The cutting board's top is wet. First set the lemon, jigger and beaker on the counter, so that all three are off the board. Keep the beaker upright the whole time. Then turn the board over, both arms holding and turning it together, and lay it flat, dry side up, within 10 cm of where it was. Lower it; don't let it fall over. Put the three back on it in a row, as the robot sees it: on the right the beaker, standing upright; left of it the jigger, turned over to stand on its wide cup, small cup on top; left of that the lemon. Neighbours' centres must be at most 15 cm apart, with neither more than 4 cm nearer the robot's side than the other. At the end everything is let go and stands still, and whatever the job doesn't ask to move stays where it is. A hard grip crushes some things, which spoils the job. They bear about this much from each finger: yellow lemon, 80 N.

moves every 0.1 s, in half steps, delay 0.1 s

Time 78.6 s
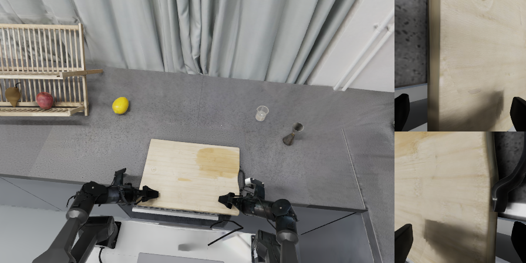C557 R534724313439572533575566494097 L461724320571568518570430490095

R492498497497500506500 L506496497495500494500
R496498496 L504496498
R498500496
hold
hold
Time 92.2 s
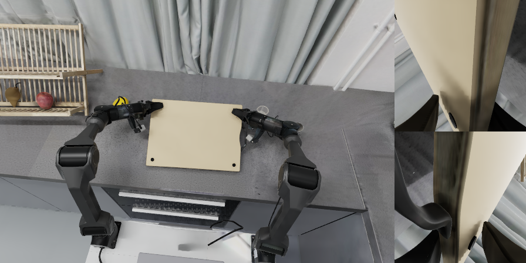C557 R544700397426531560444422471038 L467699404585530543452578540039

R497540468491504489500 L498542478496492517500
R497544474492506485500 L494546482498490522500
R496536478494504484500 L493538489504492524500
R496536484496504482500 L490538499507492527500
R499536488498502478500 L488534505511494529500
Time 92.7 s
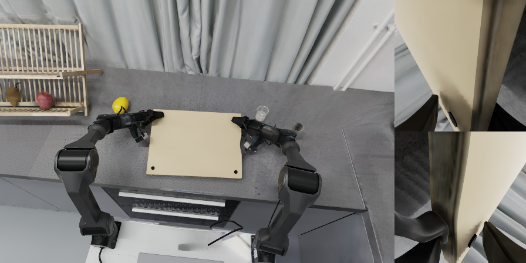C557 R546708394432539562440422484040 L468708400581538544448581527040

R499536490498502478500 L489532507513494531500
R497528490500498478500 L488526505515498531500
R497526490502496476500 L490524505517500532500
R495526490503494474500 L490522505517502532504
R495528490505494471500 L492522505518502534500
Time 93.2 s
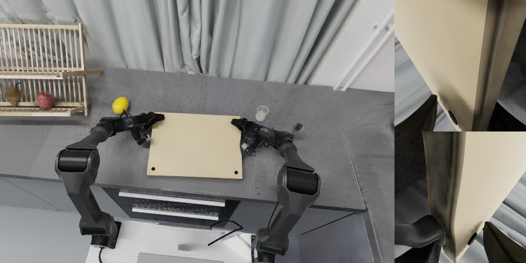C557 R546713394438545564435424491041 L467712400576544548441578521042

R495522488505492473500 L492518503519504532500
R495522488507490469507 L490518501520506534506
R495526490509492465500 L490522499518506538500
R497526488508492463500 L490522499520506540500
R495520486507490465500 L488516497520506540500
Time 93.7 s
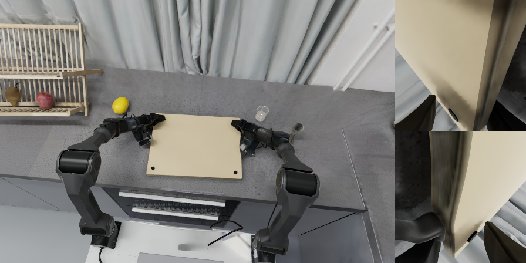C557 R547716395446552566427432495042 L466716402568551553433572518045

R493514487505488473500 L490508497520510534500
R493508487504486480500 L492504497519512530500
R490506485504486483500 L494500497519514528500
R490504485504486483500 L494500497519516526500
R490504485506484483500 L494500497519516526500
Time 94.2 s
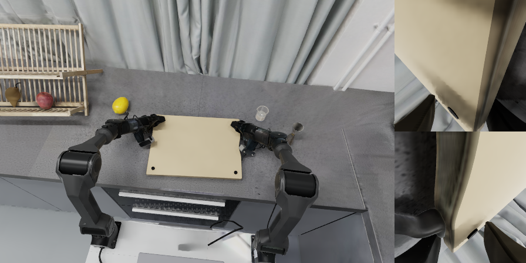C557 R548717395450555567424435496042 L466717401565553554430570517046

R490504485505484485500 L494500497519516526500
R491506487505486485500 L494500497517516524500
R491508489505486487500 L496502496516516522500
R491510489503488492500 L496504498514514519500
R491508491502492496500 L498504498512512515504
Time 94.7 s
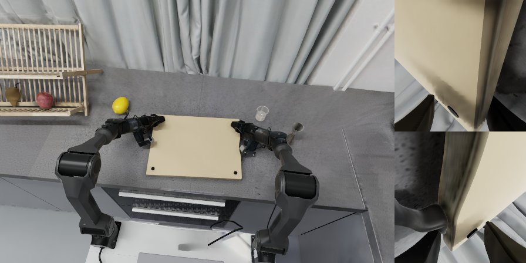C557 R548717394450556567421439492043 L465717401564554554427566519047

R491508493500494498500 L498502498511512513500
R493506495 L500500498509510511500
R494500499 L502498500504506504500
R494498499 L504496500
R496498500 L504496500
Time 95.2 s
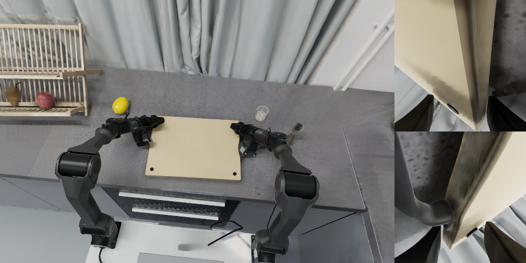C557 R547718393450557566419442489043 L464718401562557554424560524048

R496498500 L506496499
R496498500 L504496500
R496498500 L504496500
L504496500
L506498499
L506498499
L506498497
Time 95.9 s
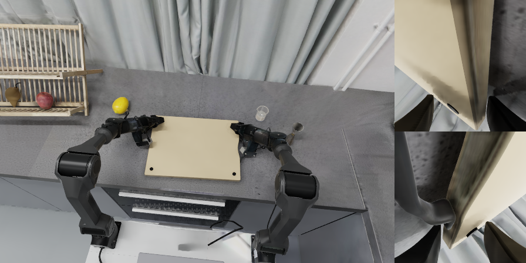C557 R547718393450557565420442489042 L464717401562557554423559525049

L506500497
L506500497
L504500498
R505496493500496500514 L497496492500506498514
R511492487500492500508 L491492489500508500508
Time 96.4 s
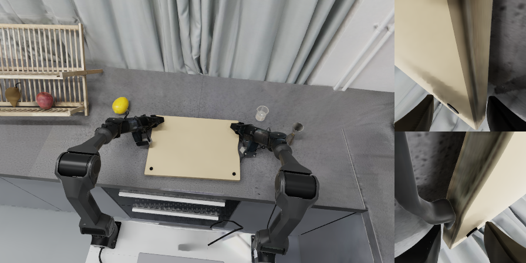C557 R547718393449557564420442487048 L464717401562557554422553533052

R528492483502492498500 L474492484493504495505
R549488485504494496500 L460492486478488480500
R560482480507494489500 L450492479476488482500
R572480477508494481500 L437496476477488488500
R579448482517496472510 L439460478485486493509
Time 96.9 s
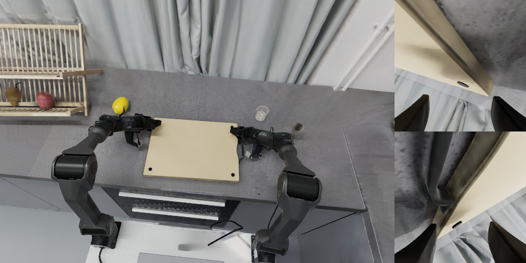C557 R548716386441558556420447472051 L458714398565559549426534558057

R575420486525498465510 L448426481495486494509
R562422498524498463508 L461426492497484494508
R553440509521500466500 L470442501495484494505
R550470515517500466505 L471474509491484495506
R548488517515500466500 L469492513490486497505
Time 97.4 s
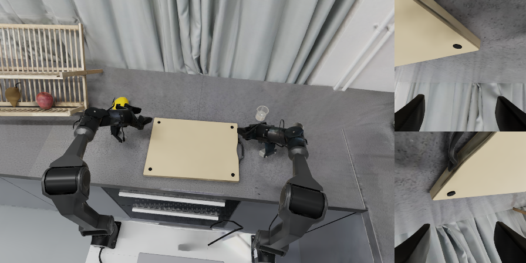C557 R553703381446563555417471452064 L453698395562559551433506574067

R546496521515498464505 L469502515492486499506
R547496523517496464500 L470504517492488499505
R547496525518494464505 L468508519494486499506
R547498527520494464500 L468508519494488499505
R547500527520494464500 L466514522494486501506
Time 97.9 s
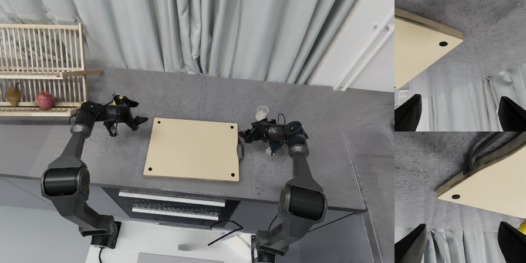C557 R555703380451571550424494435072 L449694396559563550450479584073

R549500529520494462500 L466516522494486501505
R552498533522494462506 L466518523494486501506
R552498535522494462506 L464520526494486501505
R552498535522492462506 L464524526494488501506
R554496537524492461500 L462526526494486501505
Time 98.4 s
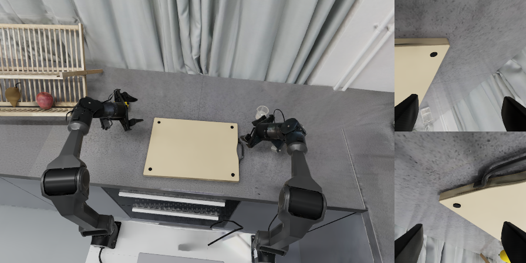C557 R557704379459578547440515422079 L446693397555567549476456587079

R554496539524492461505 L463526528494486503507
R554496541524492461500 L461526528496486502506
R557496543524490461505 L461526528496486502506
R557496545526490461500 L461526528496486502505
R557494547526490461505 L461526528496486502506
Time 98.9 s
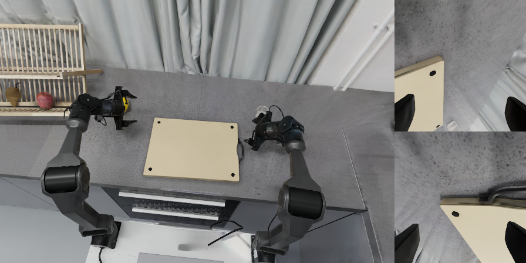C557 R560705379467583545463532413086 L442693398550571549506441580086

R557494549528490461500 L459526528496486502505
R558490553528490461505 L459526528498486504506
R560488554530488459500 L457526528498486504505
R560486556530488459505 L457524530498486504506
R560484556530488459500 L457524530498486504505
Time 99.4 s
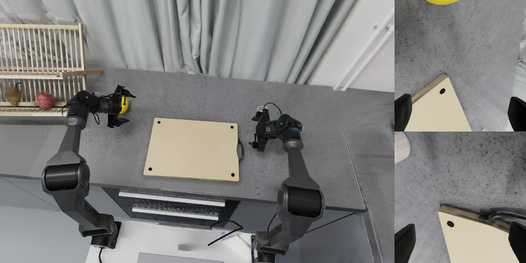C557 R563706380476587544491543410094 L437693400545575549536435567092

R558482558530486459505 L455526531501486506506
R558480560532486459500 L455526529501486506505
R558478560532484459500 L453526531501486506505
R557476563534484458500 L453524531503486506500
R557474563534484458500 L453524531503486506500
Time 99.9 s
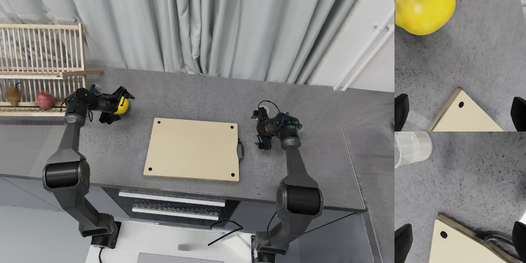C557 R566707382486588545520547414098 L432694402538578549564439547097

R555472565534484458500 L451524531503486506500
R555468565534482456500 L449524533503486508500
R555466567534482456500 L449524531503486508500
R553464567534480456500 L449524531503486508500
R551462569536480456500 L449524531505486508500
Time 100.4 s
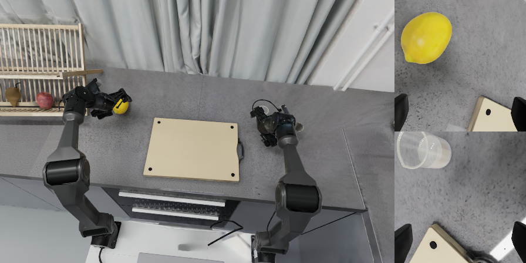C557 R570706385497588547548543423098 L426695404531581550585453523097

R549460567534480458500 L451524533505486506500
R545460568534480460500 L451524533505484506500
R543460568534480462500 L453524535504482504500
R539460568535482466500 L455524535504480502500
R537460567533488473500 L459520534503472494500
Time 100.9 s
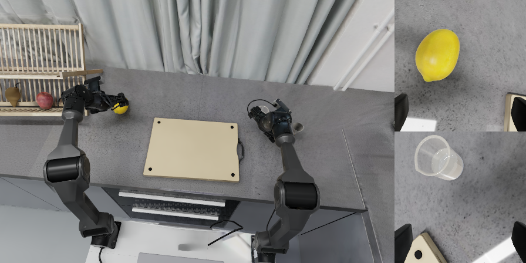C557 R573706389505587550569533436098 L421696406525584549596472500097

R535462565534490477500 L461522534503468490500
R535464565532492479500 L463524536503466488500
R533466565532492479500 L464526538503466488500
R533466565532492481500 L464526538503466490500
R530462561533494485500 L467520533503462486500
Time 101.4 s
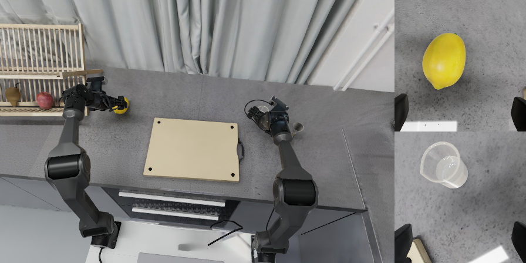C557 R574708391509586551578526443098 L419699407522585548598482488097

R530458557533496489500 L469516531502458480500
R529456553533500491500 L473512529502454476500
R529456551533502491500 L475512529501452474500
R529456551533502493500 L475512527501452474500
R527456552532504495500 L475512527501452474500
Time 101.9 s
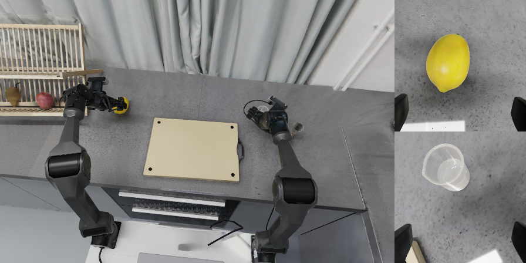C557 R574708393510585552580524446098 L418699408520585549598485486097

R525460546530504495500 L480510522499454474500
R518466540526502497500 L488508517500460476500
R512472535522500498500 L493502511498466478500
R505478528518500498500 L499500506496472482500
R500482520514498499500 L500498502496478484500
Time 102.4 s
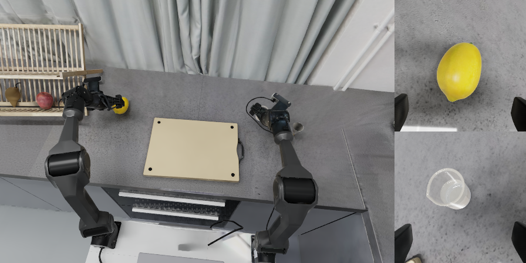C557 R578704397512580559580527446098 L416701411519583552598479498097

R497488514510498499500 L500498500497482488500
R497494506 L500498500497486490500
L500498500497490492500
L500498500500494496500
hold
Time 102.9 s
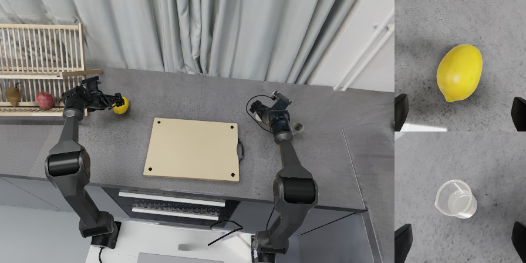C557 R578703399512577563580530448098 L415701411519583553597475505097

hold
hold
hold
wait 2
R501500510501490490500 L501506508505512510500
R502504520500478480500 L504512518510522517500
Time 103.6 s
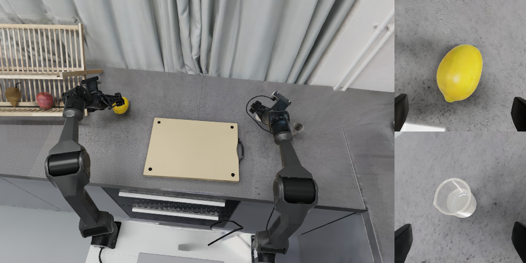C557 R578703399512577563581529449098 L415701411519583553597475505097

R503512526499472474500 L506518521510530523500
R503520528497470474500 L510526521508534523500
R505518528497472474500 L512528521506532523500
R505512530500474476500 L512526523508532523500
R507516533500476478494 L513530527508530521500
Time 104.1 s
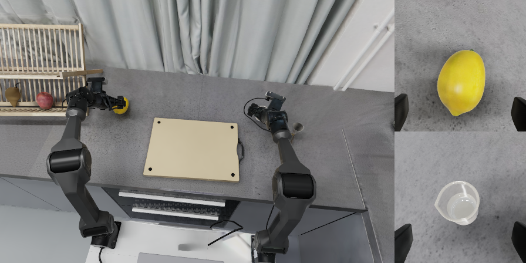C557 R578707403512576564593513467098 L416705415518582555598489484097

R510522535500478478494 L513534529508528519500
R510526537500480482489 L515536529506526518496
R512526537500484484492 L517534530506522516500
R514530535499490490488 L517536526503516510494
R511536531498496496491 L517536524501510506504
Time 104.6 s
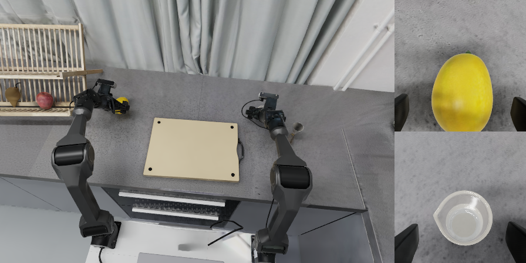C557 R578715409512576564598501481082 L418715420518583553595499469095

R510530521498500498493 L512526519500506504500
R508518515 L512516515
R507502509502502500488 L509502509502506502504
R507492509502502502488 L507492507502504502500
R507488507504502502488 L507490505502504502504
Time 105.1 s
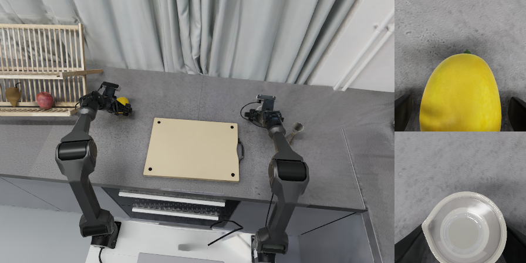C557 R579721411512578562598499482064 L419720422518583552595499468089

R507488505502502502488 L507488505502504502504
R504488504502502502488 L506490503
R504488504502502502488 L506490501502504502504
R504492502502502502488 L506492499
R502494500500502502488 L506494499500504502504
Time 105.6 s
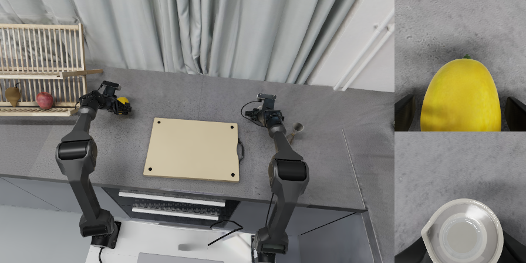C557 R580720412512577563598500482044 L419719423519583553594500467083

R502496500500502502488 L504494500500502500504
R500496500500502500494 L502496498
R500498500500500500494 L500500498500500500504
R498498500500500500494
R500498500502500500504 L500500498500500500504
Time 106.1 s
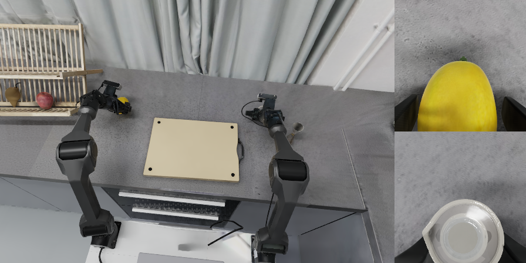C557 R580720412512577562598500481044 L420719423519583552594500466076

L500500498500500500504
hold
L500500498500500500504
L500500498
L500500498500500500504
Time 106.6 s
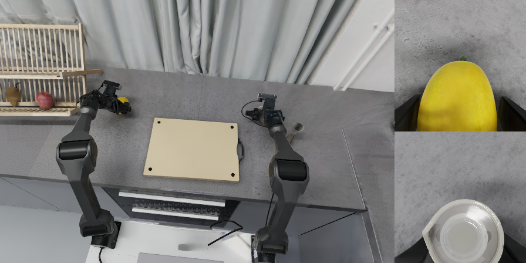C557 R580720412512577562598500481044 L420719423519583552594500466070

L500498500500500500504
hold
L498498500500500500504
hold
L500498500500500500504
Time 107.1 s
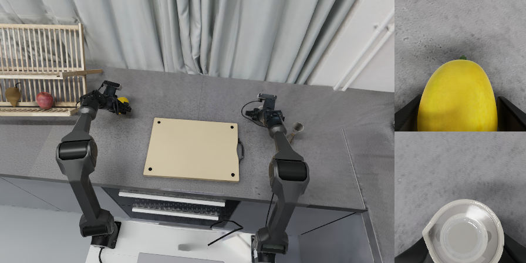C557 R580720412512577563598500481044 L420719422519583552594500466064

L500498500500500500504
hold
L500498500500500500504
hold
hold
